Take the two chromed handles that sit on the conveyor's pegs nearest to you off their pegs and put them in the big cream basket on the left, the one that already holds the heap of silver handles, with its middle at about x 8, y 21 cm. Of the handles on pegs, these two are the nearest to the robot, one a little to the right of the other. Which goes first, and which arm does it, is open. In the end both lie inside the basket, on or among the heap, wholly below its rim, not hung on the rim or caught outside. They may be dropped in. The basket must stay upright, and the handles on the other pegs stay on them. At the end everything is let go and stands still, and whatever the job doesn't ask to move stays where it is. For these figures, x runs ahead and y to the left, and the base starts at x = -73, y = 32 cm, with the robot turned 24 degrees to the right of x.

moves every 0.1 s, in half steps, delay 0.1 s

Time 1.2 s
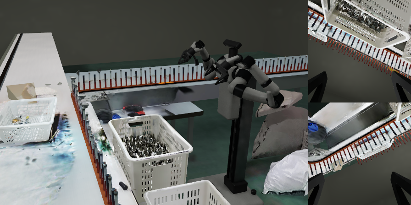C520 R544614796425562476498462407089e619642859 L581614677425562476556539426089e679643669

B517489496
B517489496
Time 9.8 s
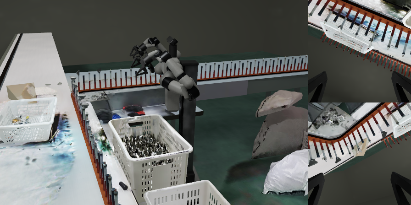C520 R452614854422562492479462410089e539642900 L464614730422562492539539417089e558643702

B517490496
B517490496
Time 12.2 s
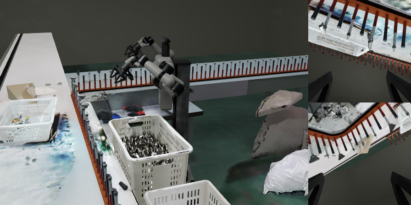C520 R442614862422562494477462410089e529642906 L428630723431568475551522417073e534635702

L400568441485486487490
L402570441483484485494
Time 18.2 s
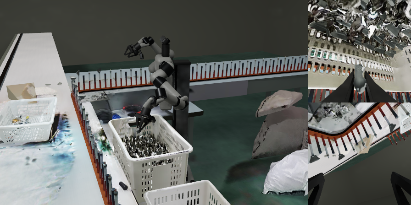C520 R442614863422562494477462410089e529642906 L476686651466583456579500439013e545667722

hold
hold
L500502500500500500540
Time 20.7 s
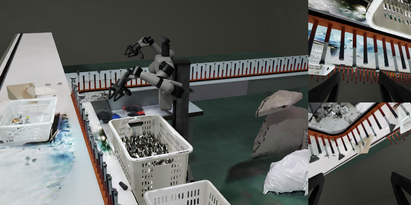C520 R442614863422562494477462410089e529642906 L429653697452578460566502425053e534639702

L390488604494518506500
L390490606492520505500
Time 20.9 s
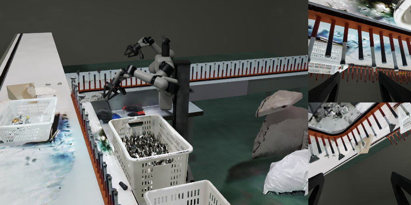C520 R442614863422562494477462410089e529642906 L418653707449577462562502421053e526631699

L390490608492520505500
L390490606492518505500
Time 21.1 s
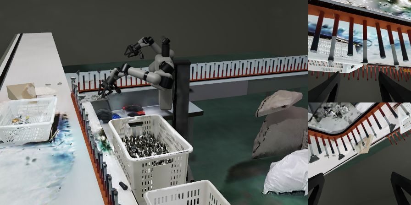C520 R442614862422562494477462410089e529642906 L408653718445576465556502417053e516621698

L390490602494516506500
L403494597494516506500
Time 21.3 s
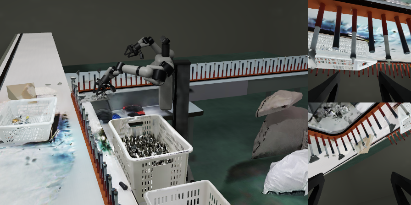C520 R442614862422562494477462410089e529642906 L397652728441574466551502414053e504611701

L414500588494514504500
L442502560496508500500e432450549
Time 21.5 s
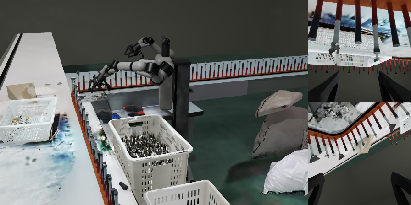C520 R442614863422562494477462410089e529642906 L387651738438571468547501412053e494603706

L463502541498506500500e457464537
L483498517
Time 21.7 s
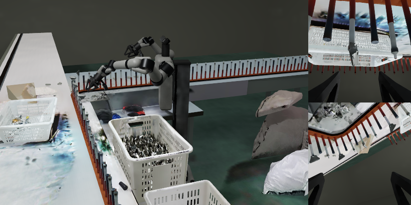C520 R442614863422562494477462410089e529642906 L382653744437571469544499410053e488599710

L490488503
L496490498
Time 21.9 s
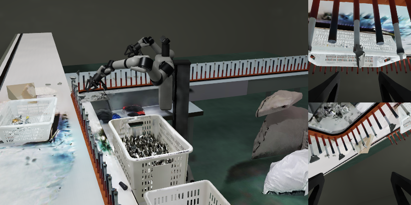C520 R442614863422562494477462410089e529642906 L381653745437571470543499410053e486598712

L496492498
L496492498
L496492498
L498494500
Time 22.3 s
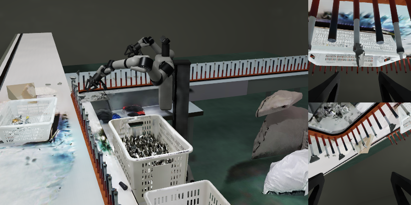C520 R442614863422562494477462410089e529642906 L381653745437571469543500410053e486598712

hold
hold
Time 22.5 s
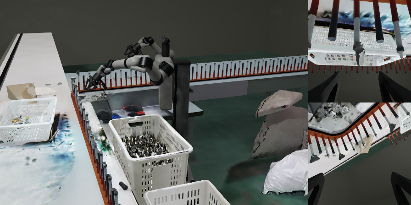C520 R442614863422562494477462410089e529642906 L380652745437571469543500410053e486598712

hold
L488514493
L475528486
L467542480500502500500
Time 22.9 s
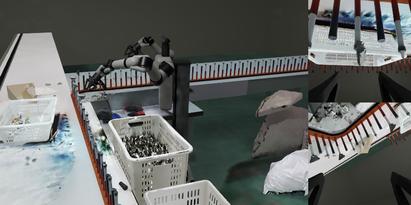C520 R442614863422562494477462410089e529642906 L378653744436571470543501410053e485598713

L467552480
L477542486498502498460e477496518
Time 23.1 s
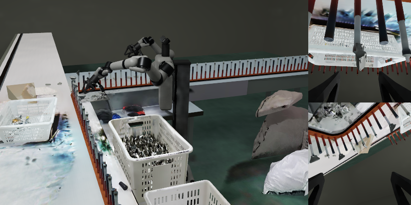C520 R442614863422562494477462410089e529642906 L375656742436571471543501410053e483598714

L484526493498500500460e483486517
L492508499498500500461
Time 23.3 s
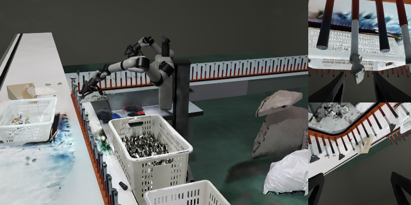C520 R442614863422562494477462410089e529642906 L373661740437572470543501410029e481599715

L498498506500502500482
L500498504500502500488
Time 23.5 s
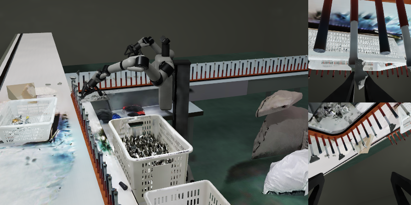C520 R442614863422562494477462410089e529642906 L372662740437571470543500410012e480598716

L500496502500502502488
L500496502500502500488
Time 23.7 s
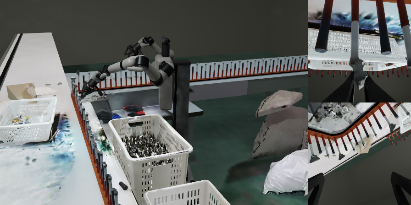C520 R442614863422562494477462410089e529642906 L372662740437571470543500410012e480598716

hold
L500486502
L500472500
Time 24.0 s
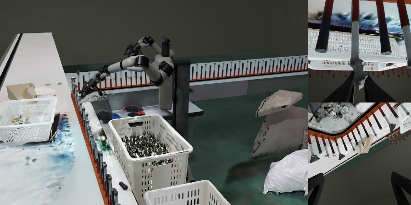C520 R442614863422562494477462410089e529642906 L372662741437571470543500410012e480597716

L502442496
L502418494
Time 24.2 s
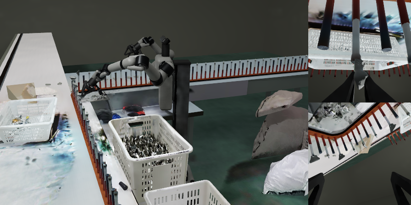C520 R442614863422562494477462410089e529642906 L373658741437572471542499409012e481595716

L534426466502492502490
L566450440504488500490
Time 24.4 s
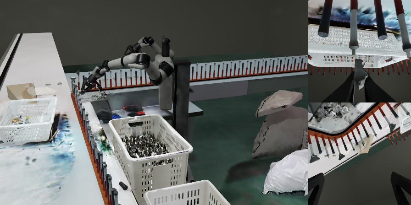C520 R442614863422562494477462410089e529642906 L374651739437572470543500410012e483594715

L598490419504488496490
L607510403504486494490
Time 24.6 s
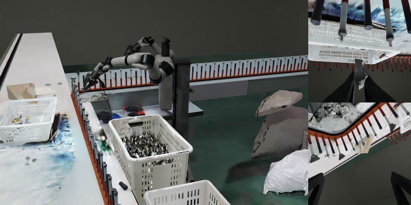C520 R442614863422562494477462410089e529642906 L384646732438572468547501412012e494597707

L611514401506484494490
L609508403506484496490
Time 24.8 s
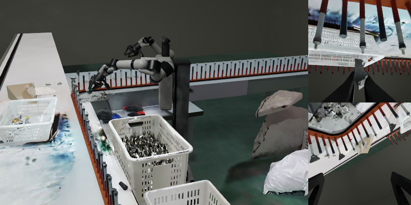C520 R442614863422562494477462410089e529642906 L392649724442574466550500414012e502603702

L607504405504484498490
L609510405506484498490
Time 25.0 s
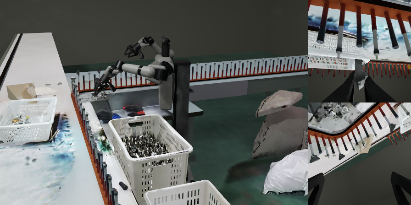C520 R442614863422562494477462410089e529642906 L403650714445576464555500416012e512616698

L607508407506484498490
L611516405506482496490
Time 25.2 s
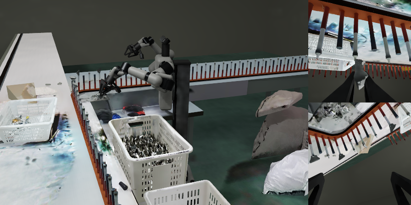C520 R442614863422562494477462410089e529642906 L416649702448576461560501420012e523632698

L613522408506484494490
L613520404506482494490e572558533
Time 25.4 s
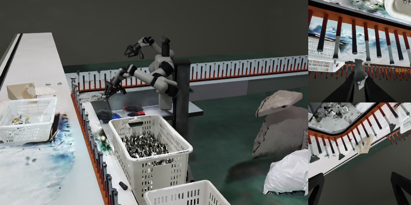C520 R442614863422562494477462410089e529642906 L427650693451577460564501423012e530640701

L613520404506482494490e568540531
L613522408507484492490
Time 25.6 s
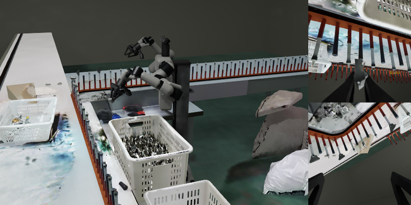C520 R442614863422562494477462410089e529642906 L435650686453578459567501426012e535644704

L615530408507482492490
L613526406504480494490
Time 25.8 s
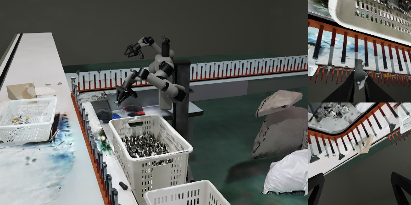C520 R442614863422562494477462410089e529642906 L446652677457580458571501430012e540647706

L610540411504482494490
L606554415504486494490
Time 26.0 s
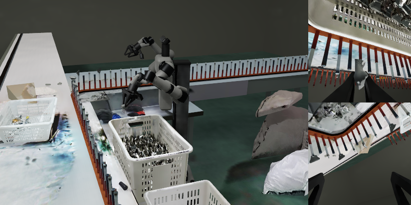C520 R442614863422562494477462410089e529642906 L457655668461581456575501434012e544650709

L587588430502492496490e530536532
L570612443e513556541
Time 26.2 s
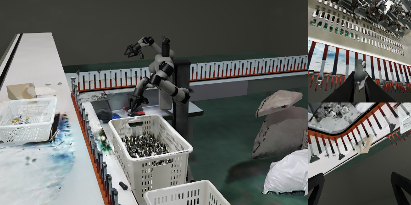C520 R442614863422562494477462410089e529642906 L466661659464582455578501437012e546653712

L548620469
L527610486
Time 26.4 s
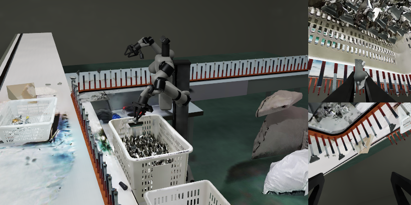C520 R442614863422562494477462410089e529642906 L473673653466583455579499439012e547659716

L506564494
L498540498e507516519
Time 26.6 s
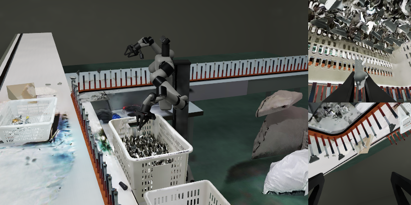C520 R442614862422562494477462410089e529642906 L476683652466583455579499439012e544666721

L498516502e526492502
L504510500
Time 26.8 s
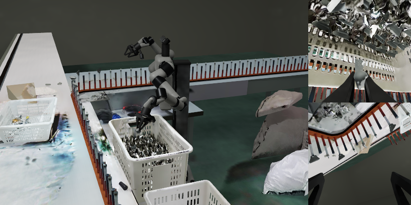C520 R442614863422562494477462410089e529642906 L475686652464582456579502439012e543669723

L504506502
hold
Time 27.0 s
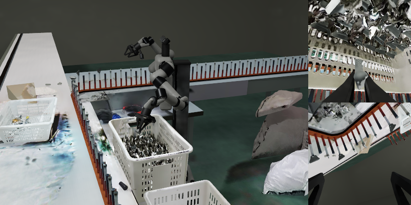C520 R442614863422562494477462410089e529642906 L476686652464582456579502439012e545668723

hold
L500502502500500496540
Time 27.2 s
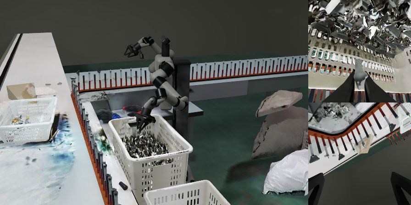C520 R442614863422562494477462410089e529642906 L476686652464582456579502439012e545668723

L500502500500500498540
L498500502500500500535
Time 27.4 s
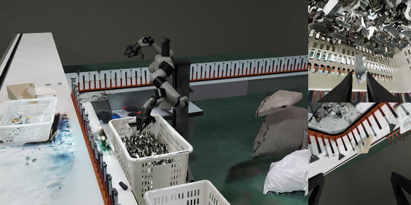C520 R442614863422562494477462410089e529642906 L476687652465583455579500439029e545668723

L502500500500500500514
hold
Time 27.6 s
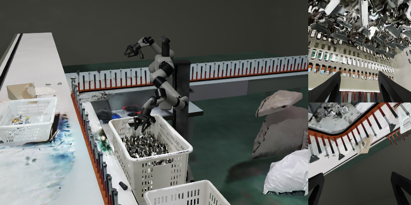C520 R442614863422562494477462410089e529642906 L476687652465583456579500439052e545668723

hold
hold
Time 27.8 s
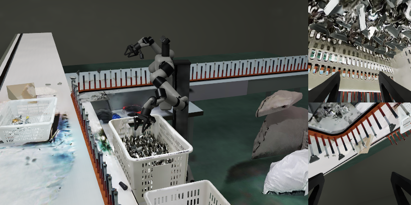C520 R442614863422562494477462410089e529642906 L476687652466583455579500439053e545668723

hold
L496482506498500502506
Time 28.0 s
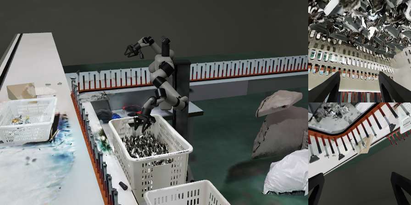C520 R442614863422562494477462410089e529642906 L476687652466583456579500439053e545668723

L493464514498502502506
L486420529494506504518e537460481
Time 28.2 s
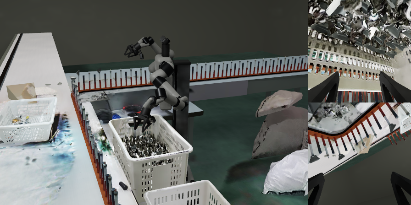C520 R442614863422562494477462410089e529642906 L475685654465583456579501438058e546667722

L485388537490506505515e554438472
L485388541488506503521
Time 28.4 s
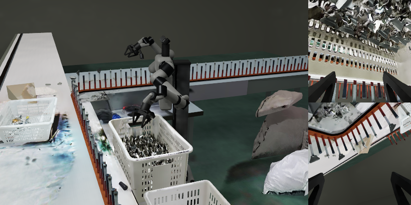C520 R442614863422562494477462410089e529642906 L474672657461580454577501437072e549662720

L483408543492508501513
L490438529494506500511
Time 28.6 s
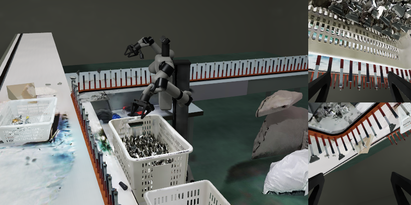C520 R442614863422562494477462410089e529642906 L472664660459578453576500435081e552658718

L493458518496502500505
L498486506
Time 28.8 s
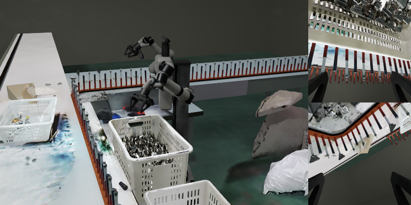C520 R442614863422562494477462410089e529642906 L471658663458577452574499433088e553655716

L500494500e496502498
hold
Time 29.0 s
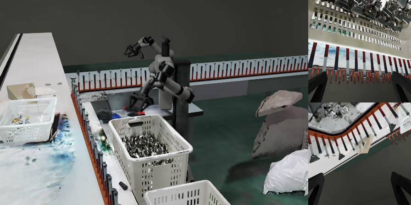C520 R442614863422562494477462410089e529642906 L471657664459577451575498433089e553654716

hold
L502504500
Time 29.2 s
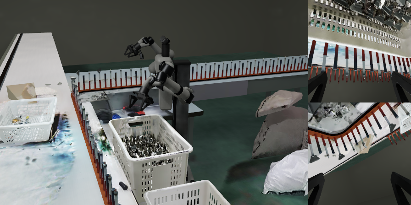C520 R442614863422562494477462410089e529642906 L471656663458576451575498433089e553654716

L502504500
L502504500
hold
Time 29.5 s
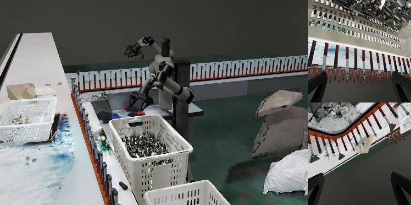C520 R442614863422562494477462410089e529642906 L471656664458576451575498433089e553654716

hold
hold
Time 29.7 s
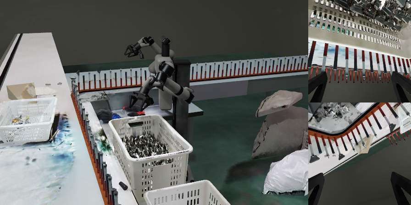C520 R442614863422562494477462410089e529642906 L471656664458577451575499434089e553654716

hold
hold
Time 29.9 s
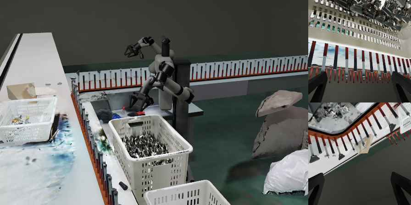C520 R442614863422562494477462410089e529642906 L471656664458577451575499434089e553654716

hold
hold
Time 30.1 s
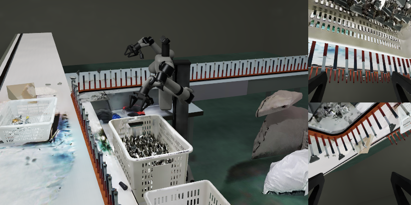C520 R442614863422562494477462410089e529642906 L471656664458577451575499434089e553654716

hold
hold
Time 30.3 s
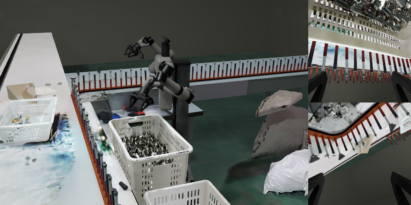C520 R442614863422562494477462410089e529642906 L471656664458577451575499434089e553654716

hold
hold
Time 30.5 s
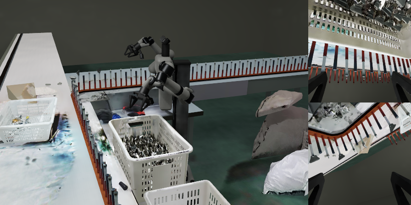C520 R442614863422562494477462410089e529642906 L471656664458577451575499434089e553654716

hold
hold
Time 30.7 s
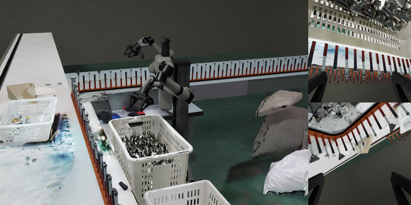C520 R442614863422562494477462410089e529642906 L471656664458577451575499434089e553654716

done
